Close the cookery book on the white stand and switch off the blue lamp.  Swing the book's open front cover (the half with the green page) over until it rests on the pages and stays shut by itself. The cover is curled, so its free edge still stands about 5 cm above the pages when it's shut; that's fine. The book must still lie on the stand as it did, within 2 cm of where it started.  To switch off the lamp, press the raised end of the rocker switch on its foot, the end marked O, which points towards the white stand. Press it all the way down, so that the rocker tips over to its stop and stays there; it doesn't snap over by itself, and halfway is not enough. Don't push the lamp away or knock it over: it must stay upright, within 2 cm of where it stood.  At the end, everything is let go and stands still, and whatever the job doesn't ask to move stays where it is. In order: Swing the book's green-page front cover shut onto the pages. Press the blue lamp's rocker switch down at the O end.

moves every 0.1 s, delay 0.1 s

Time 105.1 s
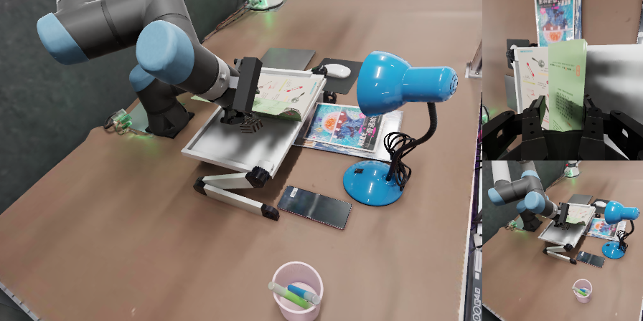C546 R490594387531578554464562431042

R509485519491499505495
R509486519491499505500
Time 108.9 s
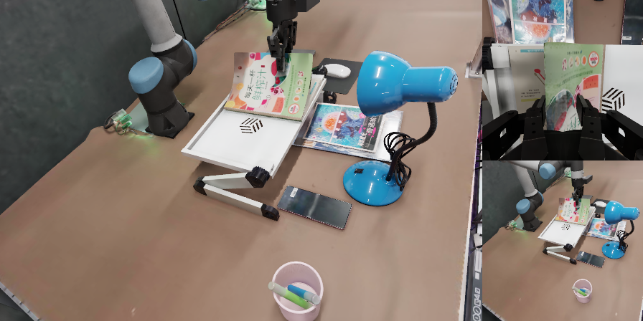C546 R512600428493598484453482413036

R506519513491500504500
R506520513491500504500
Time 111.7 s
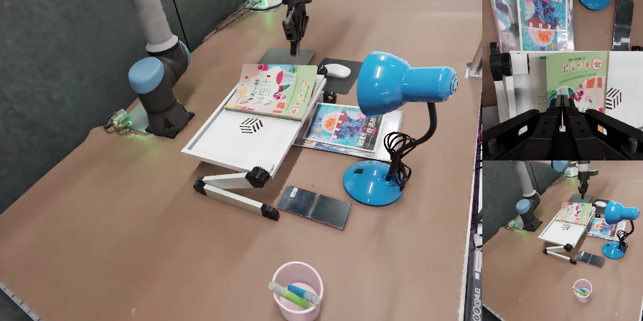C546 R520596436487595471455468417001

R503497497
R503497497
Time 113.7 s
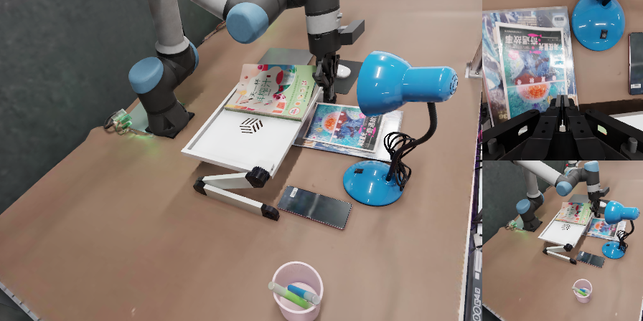C546 R539619403510598482447490416001

R511559406499500480499
R504550417498500482499
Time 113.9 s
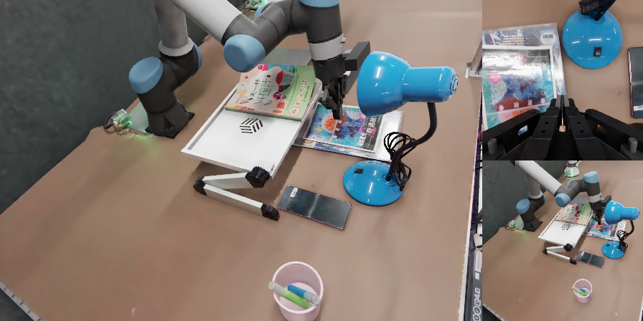C546 R542627391519597482446495416001

R499541431497500485499
R496530450498500489499
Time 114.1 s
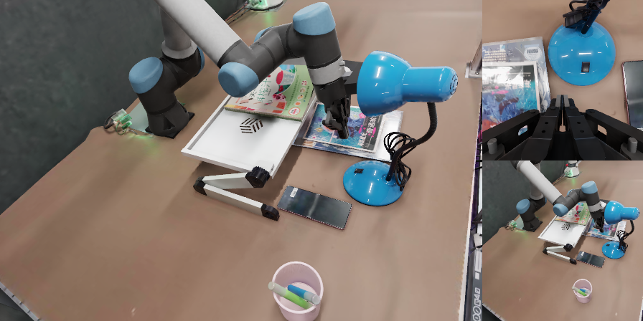C546 R543633381526595481446498416001

R496520468498499493499
R497512483499499496499
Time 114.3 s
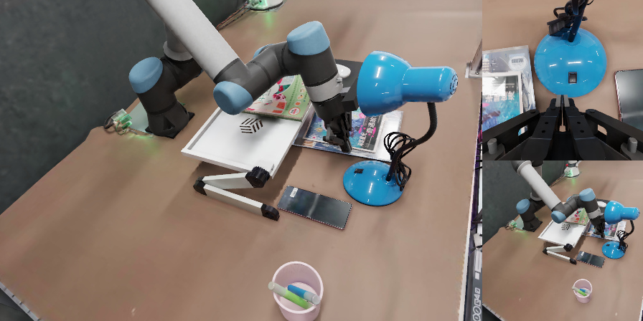C546 R542636375530593480446500416001

R497507492
R498504497
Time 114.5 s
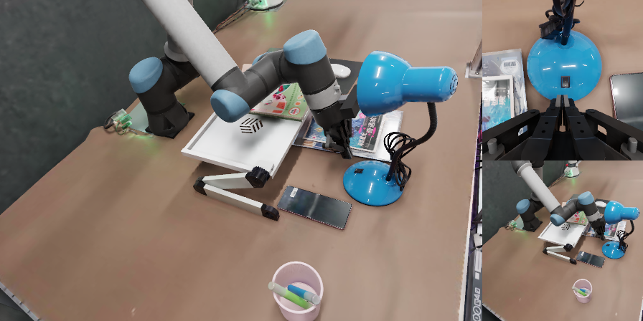C546 R542637373531593480446500416001

R498503500
R499502501
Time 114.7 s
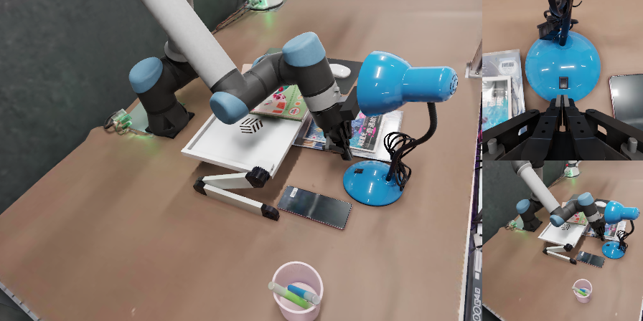C546 R542637373532593480446500416001

R499502501
hold
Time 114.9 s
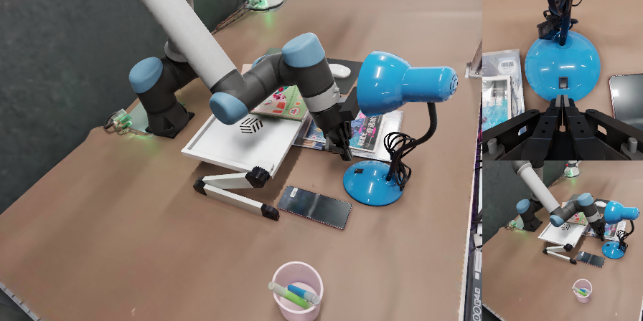C546 R542637373532593480446500416001

hold
hold
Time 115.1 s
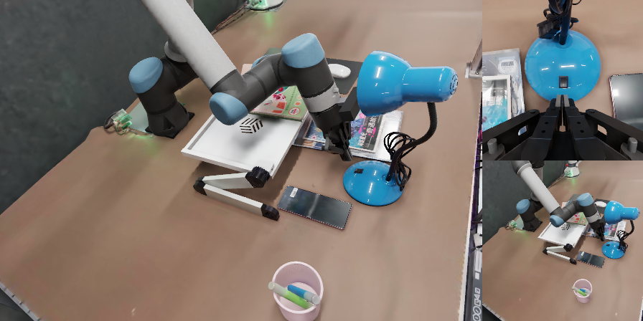C546 R542638373532593480446500416001

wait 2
R502502498
R504505497
R505507495
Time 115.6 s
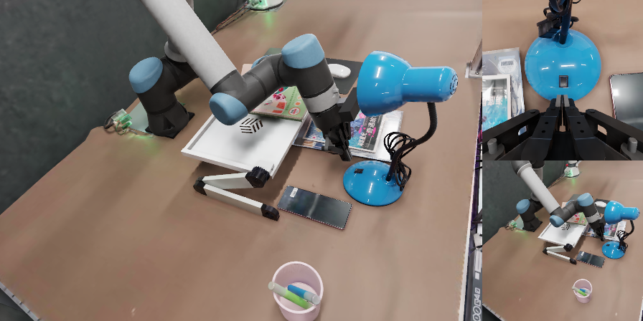C546 R542638373532593480446500416001

R506508494
R506508494
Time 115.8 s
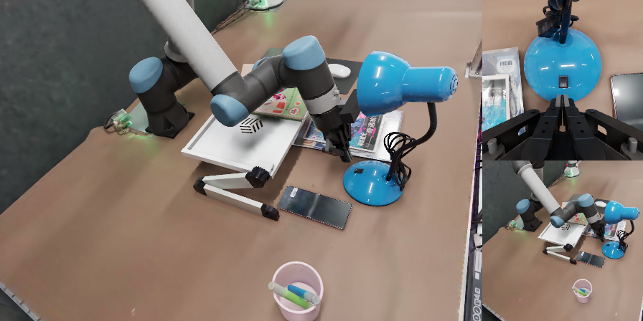C546 R542639372531593480446500416001

R506508494
R506507495
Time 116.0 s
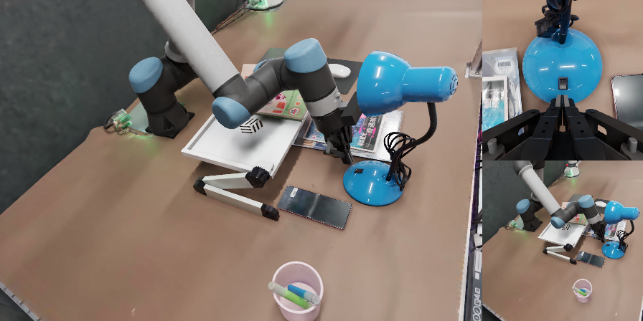C546 R543641372531593480446500416001

R505505496
R505504496
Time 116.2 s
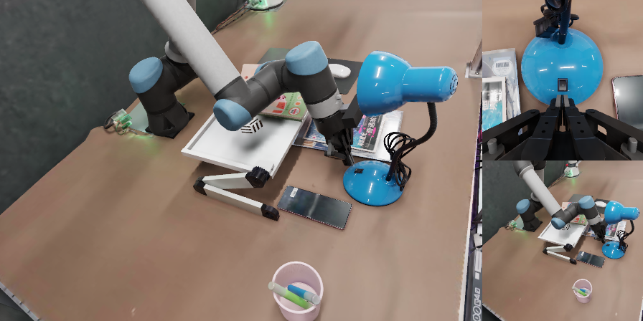C546 R543642371531593480446500416001

R504504497
R504504497
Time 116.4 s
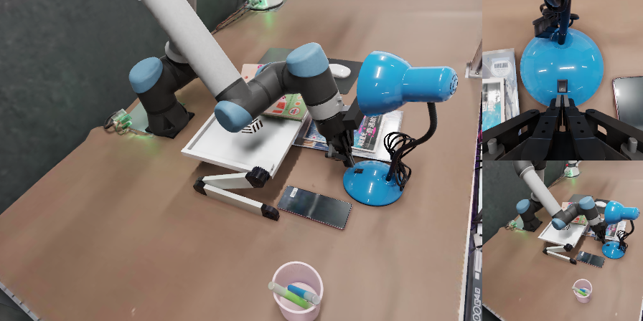C546 R543642371531593480446500416001

R504504498
R504503498
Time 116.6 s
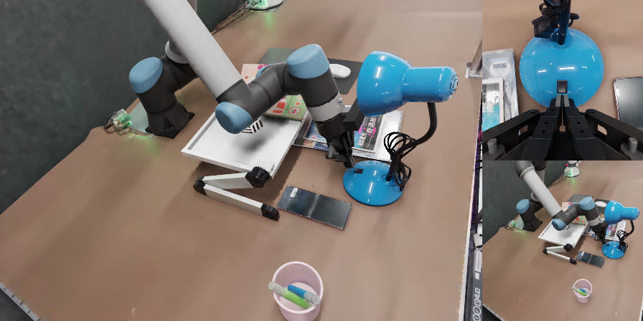C546 R544643371531593480446500416001

R504503498
R504503498
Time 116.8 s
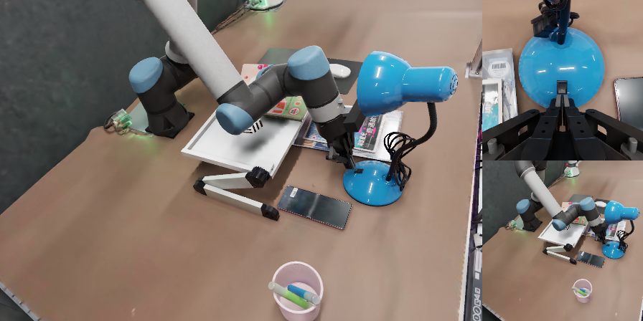C546 R544644371531593480446500416001

R503502498
R503502499
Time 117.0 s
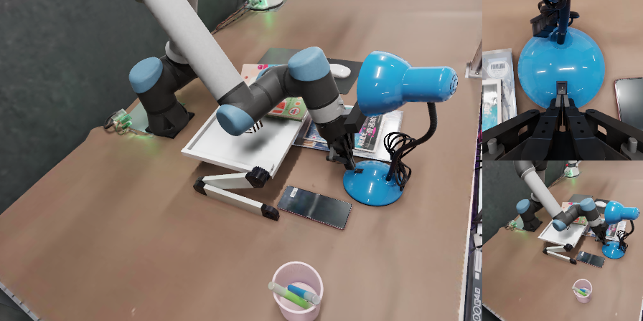C546 R544644371531593480446500416001

R503501499
R503502499
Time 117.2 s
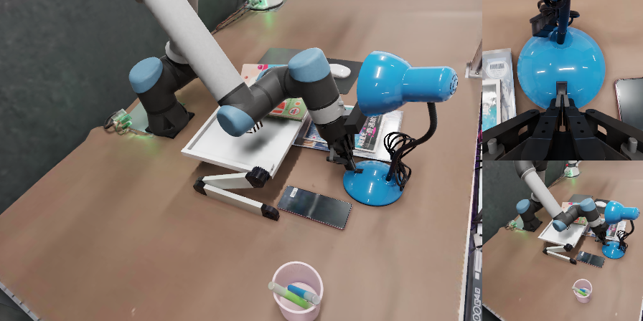C546 R544645371531593480446500416001

R502502499
R502502499
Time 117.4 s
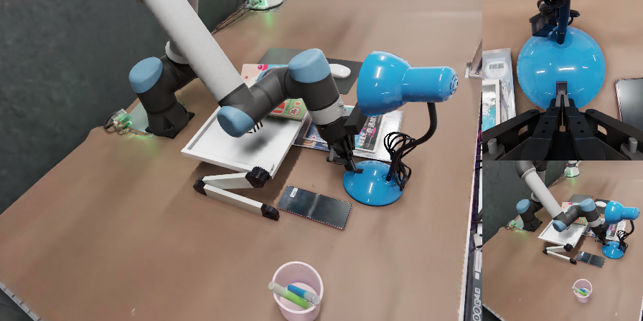C546 R544645371531593480446500416001

R502502499
R502502500
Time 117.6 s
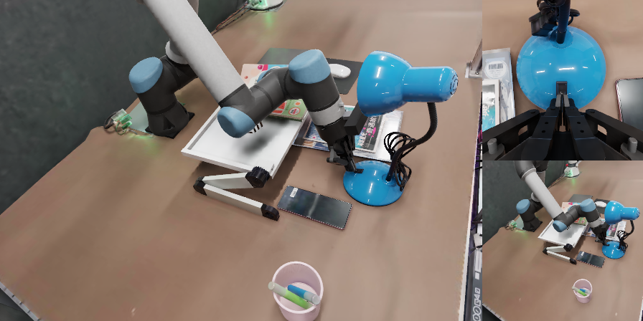C546 R544646370531593480446500416001

R502502500
R502503500
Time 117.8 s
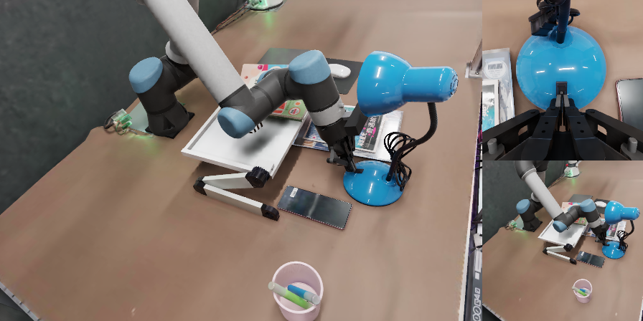C546 R544646370532593480446500416001

R502502500
R501502500
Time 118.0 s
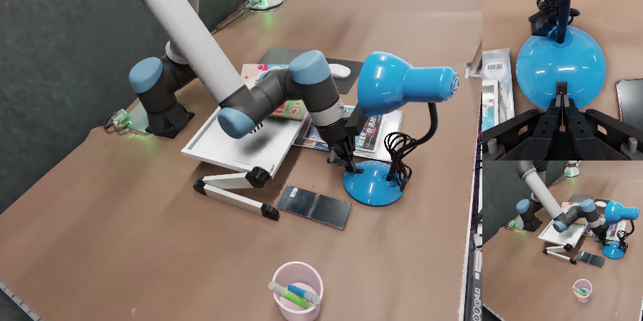C546 R544646370532593480446500416001

R501502501
R501502501
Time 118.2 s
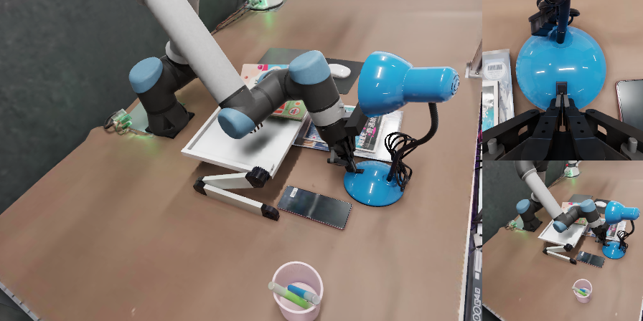C546 R545646370532593480446500416001

R501502501
R501502501
R500502501
R500502501
R500502501
R501502501
R501502501
R501502501
R500502501
R500502501
R500496502500501501514
R499490502500501501508
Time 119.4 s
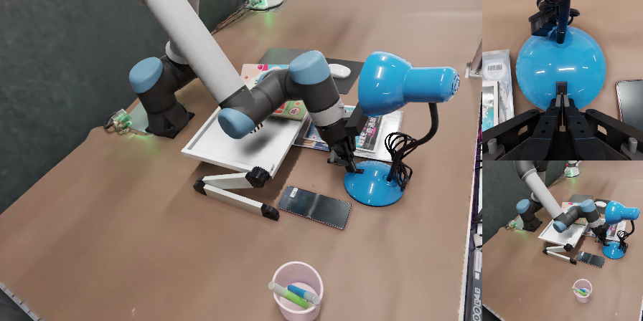C546 R545646370532593480446500416001

R498485503500501501508
R497480504500500500540
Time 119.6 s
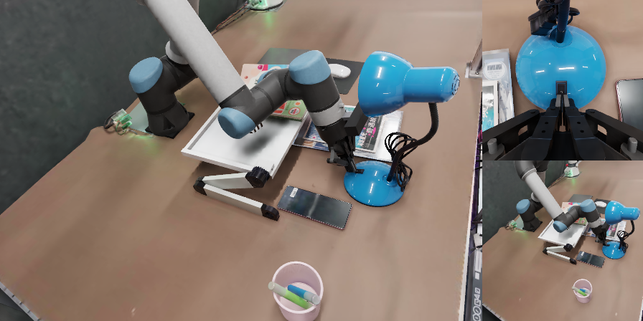C546 R544645370531593480446500416013

R496476504500500500532
R495475505500500500536
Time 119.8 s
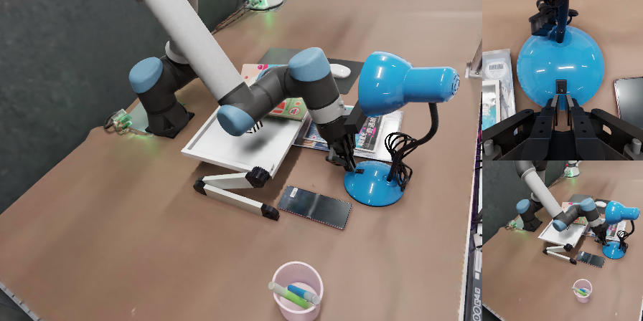C546 R544643371531593480445500416010

R493474506500500500540
R492474506500500500540
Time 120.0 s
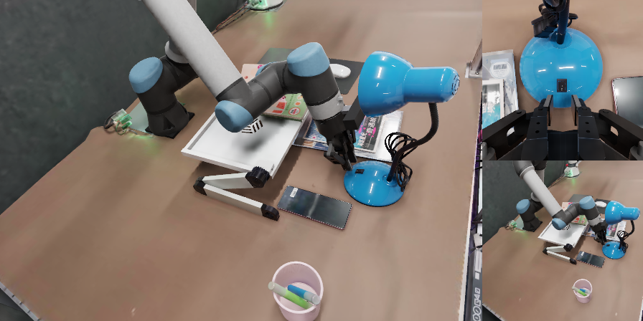C546 R543641371531593480445500416038

R491475506500500500533
R491475506500500499540
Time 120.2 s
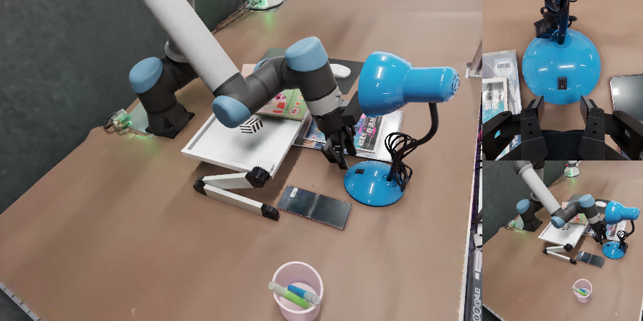C546 R542638372531593480445500416050

R490475506499500499535
R490475506499500499522
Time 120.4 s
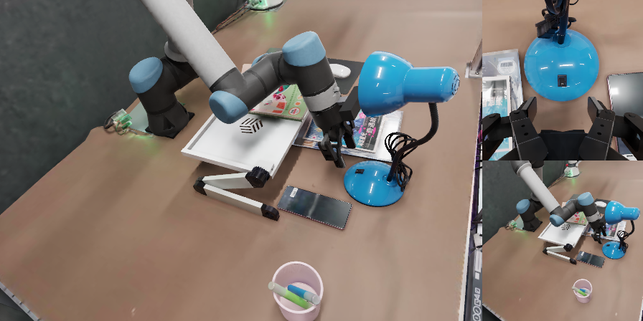C546 R541635373531593480445500416071

R493480505499500500514
R495485504
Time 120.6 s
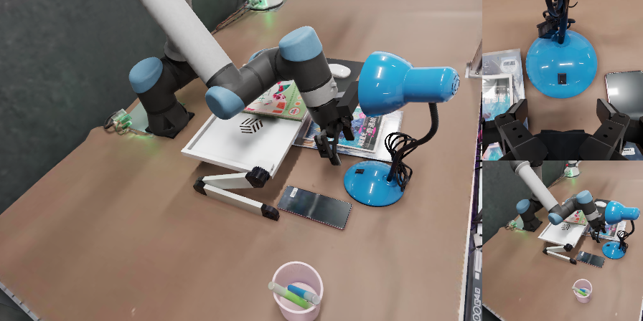C546 R540633373531593480445500416085

R497490502
R498493501
